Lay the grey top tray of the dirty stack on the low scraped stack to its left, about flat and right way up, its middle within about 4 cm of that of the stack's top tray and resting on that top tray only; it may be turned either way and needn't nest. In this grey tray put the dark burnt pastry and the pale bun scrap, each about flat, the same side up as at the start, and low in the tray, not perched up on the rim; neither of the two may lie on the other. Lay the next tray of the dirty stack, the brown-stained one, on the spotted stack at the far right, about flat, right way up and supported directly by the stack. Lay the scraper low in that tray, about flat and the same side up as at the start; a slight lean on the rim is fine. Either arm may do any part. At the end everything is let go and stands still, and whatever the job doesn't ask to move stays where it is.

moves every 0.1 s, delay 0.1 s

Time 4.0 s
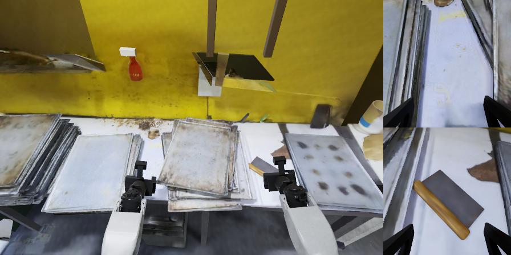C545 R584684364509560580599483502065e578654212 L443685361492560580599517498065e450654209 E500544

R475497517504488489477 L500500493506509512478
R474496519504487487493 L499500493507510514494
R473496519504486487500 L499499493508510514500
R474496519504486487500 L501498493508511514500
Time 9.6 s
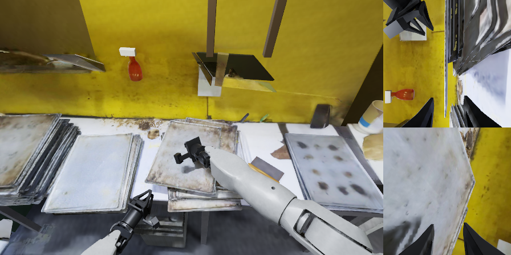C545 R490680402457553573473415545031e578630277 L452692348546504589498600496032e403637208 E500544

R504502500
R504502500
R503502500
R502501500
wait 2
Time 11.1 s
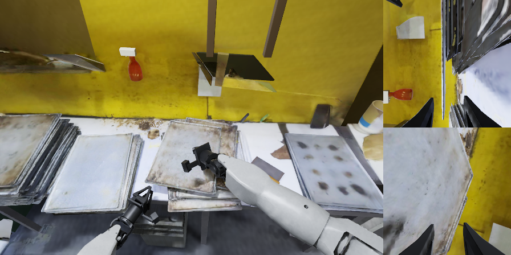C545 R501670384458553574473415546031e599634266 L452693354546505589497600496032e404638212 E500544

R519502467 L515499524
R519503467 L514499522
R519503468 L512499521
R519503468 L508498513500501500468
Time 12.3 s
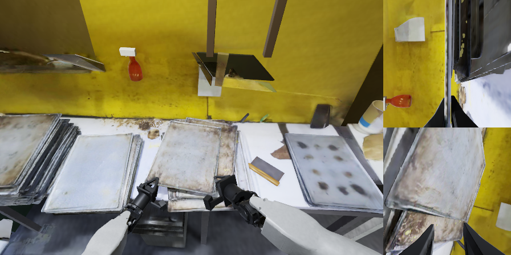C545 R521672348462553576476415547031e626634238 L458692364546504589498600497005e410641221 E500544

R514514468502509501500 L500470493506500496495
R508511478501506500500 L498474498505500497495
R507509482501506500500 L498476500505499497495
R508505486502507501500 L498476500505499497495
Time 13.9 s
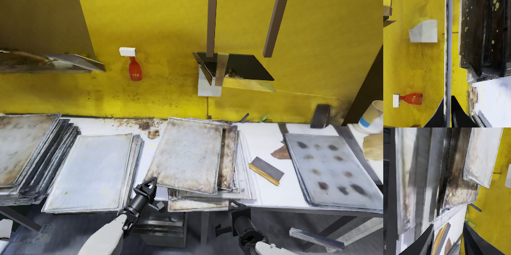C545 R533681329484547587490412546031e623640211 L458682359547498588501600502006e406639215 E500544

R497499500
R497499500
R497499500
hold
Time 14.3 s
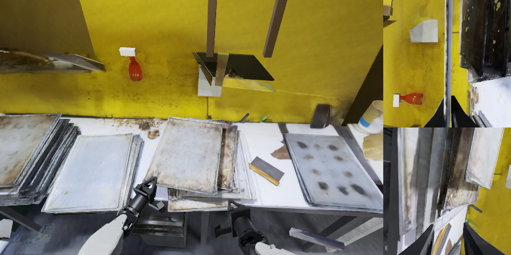C545 R533682328483547586490412546031e623640210 L458682359547498588501600502006e406639215 E500544

hold
hold
hold
R498500511 L489500498
R496501521499500500500 L478500496500499500495
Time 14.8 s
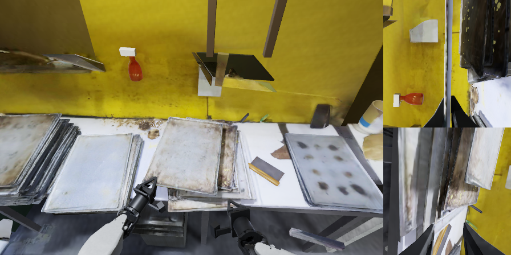C545 R532681328482547586490412546031e622640211 L458682359546498589501600502006e405639215 E500544

R494500532 L468501494
R493499537e477511520 L462503493500498501495
R492500538499501499500e475511519 L462504492500498501495
R492500537 L463505492499497501495
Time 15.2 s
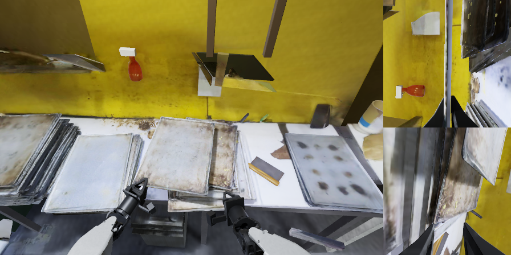C545 R530682339482549586490413548031e617643218 L446681357545496589502600503006e401636213 E500544

R491499536 L464505491
R493499537 L464505491499498500495
R493500537499500500500 L462504492
R493501537 L462504493500498501495
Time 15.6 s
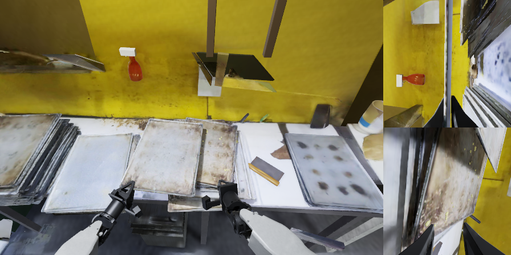C545 R526683353483549585489413548031e609645227 L433682354542497591502600503006e396633210 E500544

R493499538 L462503492500498501495
R493499538499501500500 L462503492499497500495
R493499538 L462504492
R493498538 L462504492499498501495
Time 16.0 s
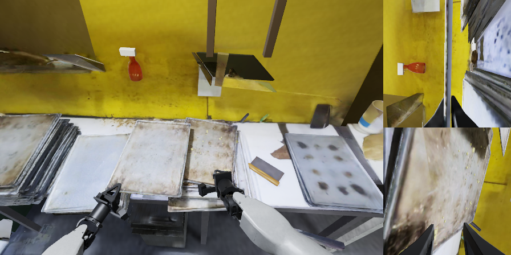C545 R523684366483551584489414550031e602646237 L419682352539497592502600503006e392629208 E500544

R494498538 L462503492
R494500537499500500500 L461502492500497501495
R493499537 L461502493
R493497538 L461503492499497500495
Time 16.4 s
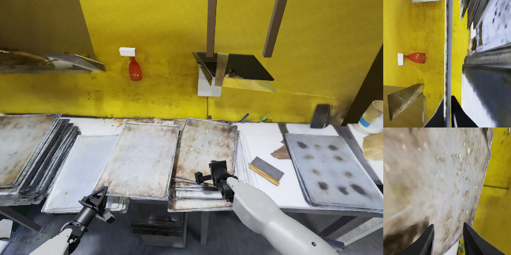C545 R520685379483552583488415551031e594645247 L405683349537497593501600503006e389626207 E500544

R493499538499501500500 L462503492
R493501537 L461503492500497500495
R495506527 L461503493
R497512518 L460502493499497500495
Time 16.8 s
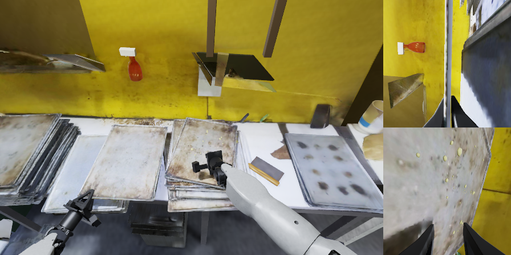C545 R518686393483553583488415552031e586642257 L391684346534497594501600503006e386624207 E500544

R500518507 L460501493
R501523500 L459500494500497501495e500500500
R501520499 L459500494500497501495e502502501
R501521499 L461501493500496500495
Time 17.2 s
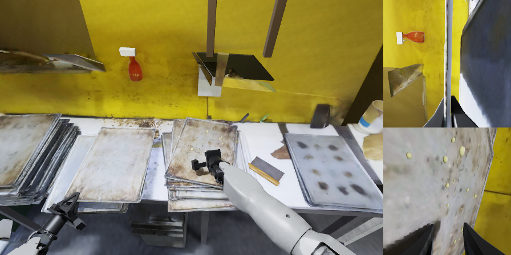C545 R517691397483552584489415551031e582641260 L376683344532497595500600503006e385622207 E500544

R502517493 L466505491
R505515486496500499500 L465506492499498500495
R509515476496500499500 L462502494
R512515471497501499500 L460498495500497500495
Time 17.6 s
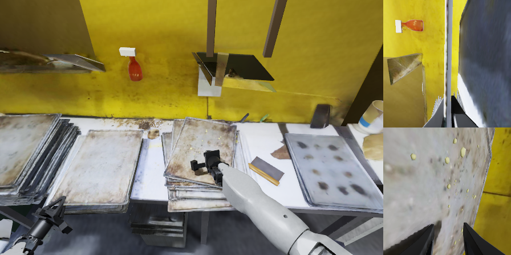C545 R516691397482550585489413549031e581642259 L364686340529498596501600502006e385622209 E500544

R515515468497501499500 L460501495499497501495e503503512
R515515468496501499500 L461506495498497501495e504504514
R515515468497501499500 L471513496496497501495
R515515469497501499500 L484519498494499501495
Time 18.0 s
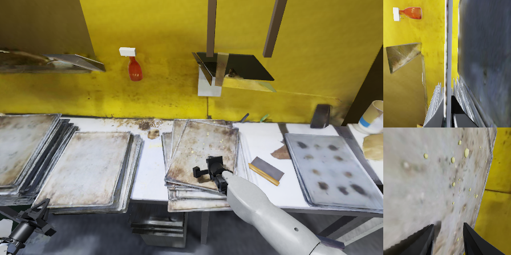C545 R519691387482550585490413549031e587644252 L348686338525500597499600501006e385622213 E500544

R513515474497501499500 L494514500487500502514
R512514479496501499500 L497506501481499504513
R510507486496501498500 L499500500478501506524
R508499490496501498500 L494501496477501508514
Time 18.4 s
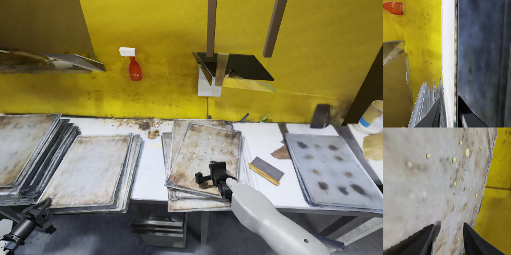C545 R521691381482550584490414549031e592645247 L348689340525516596498599484020e383620212 E500544

R507492494 L495506495477501508520
R505486497 L500507496477501507513
R505485490501501500500 L500507498477501506519
R505485481 L498505499477501506513
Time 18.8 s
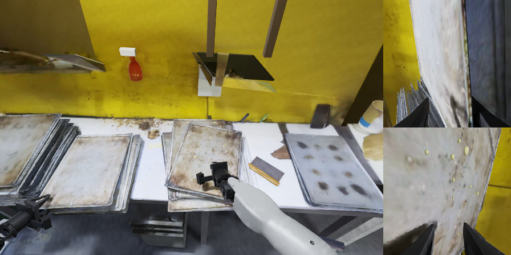C545 R522688378483553583489415552031e595645245 L348690341523545586490589456045e375611208 E500544

R506493469505502500500 L496505500477500507518
R507502462507503500500 L496505502478500507512
R505508457508503501500 L498505503478501507517
R505510456508503501500 L497506503478501507511
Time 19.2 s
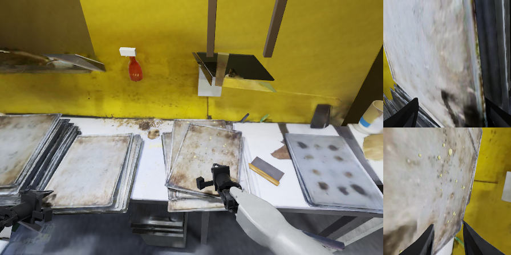C545 R522682369484545588492410544031e599646237 L348691342519569570484572433068e371606212 E500544

R506508458510504501500 L496506502478500507514
R505506459510504501500 L495506500479499506509
R504507459509504501500 L494505493486499504505
R505506459509504501500 L492507485493500502500
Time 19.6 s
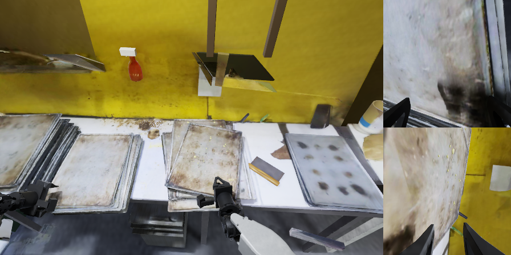C545 R523683354487531594495405530031e601649221 L349690345514585551478553418083e371604220 E500544

R505508459509504501500e492504453 L491511473495500502500
R504509460509503501500e488504453 L489514465493500503500
R502509472505503501500 L491510473494500502500
R498516478503502501500 L491500478495500502500
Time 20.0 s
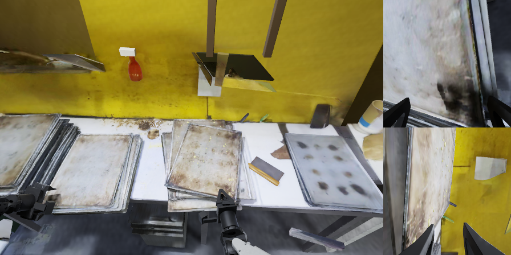C545 R525684340491516598497401516031e598650207 L348691340514586549479551417083e369602217 E500544

R501515485505502501500 L492492482496500502500
R503515487505502501500 L491490481495500503500
R503516487502502501500e485502482 L490497480494500503500
R502515491e485502485 L492506482494500502500
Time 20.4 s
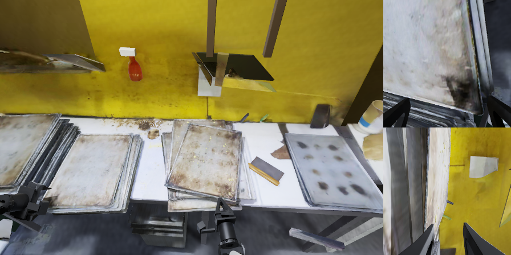C545 R524688334492509599499400509031e595651201 L347684338514585550479552418083e366597214 E500544

R500512494501501500500 L495510485495500502500
R500511496 L496511487495499502500
R501510498501501500500 L496512487495500501500
R502509499 L495510488495500501500
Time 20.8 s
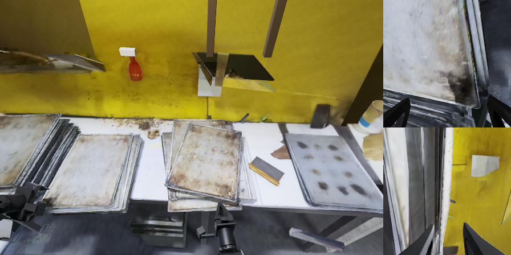C545 R524692332493508599499400508031e590651197 L346684337513586550478552417083e365595213 E500544

R502509499501501500500 L495510488495500502500
R502509499 L496508491496499501500
R502507499 L498505495
R502503499e495500496 L498503497
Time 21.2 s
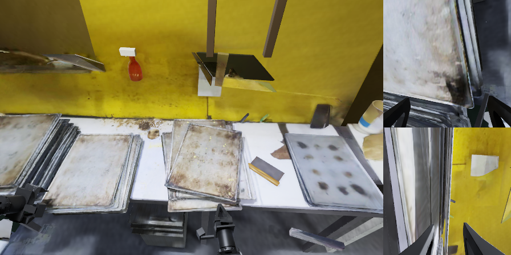C545 R524695332494506600499400506031e589652197 L345685335512587547478549415083e365595213 E500544

L500501499
R501502499
R501502498
R501502498
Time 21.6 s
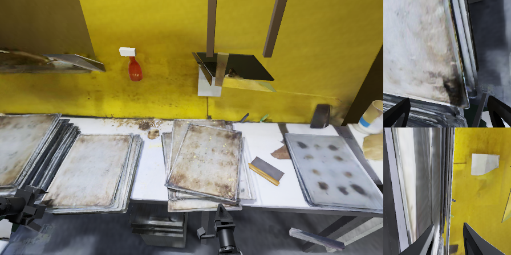C545 R524695332494506600499400506031e587652197 L345686334512588546478548415083e365595213 E500544

R501502499
R501502499
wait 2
R499500510
R497501521499500500500
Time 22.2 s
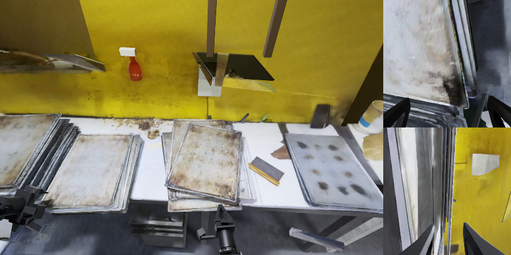C545 R524695332494506600499400506031e587652197 L345686334512588546478548415083e365595213 E500544

R496500532498501500500
R495494539499501500500
R496493538499501500500
R496495534499500500500
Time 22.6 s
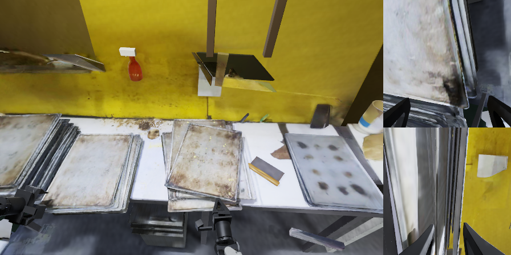C545 R523697342495510599499400510031e584653204 L345686334512588546478548415083e365595213 E500544

R498498521499500500468
R500498509500500500468
R501498503501501501482
R501503500500500500494
